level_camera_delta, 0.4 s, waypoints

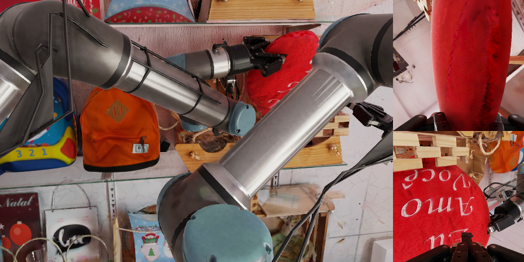R 388 187 851, -73 -39 57, -62 0 -79, 0. L 230 63 909, 94 -14 32, -34 -54 77, 45. Camera 432, 0 30 95, 100 0 0

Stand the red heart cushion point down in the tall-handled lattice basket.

R479463549500498500501 L500514565466501487460
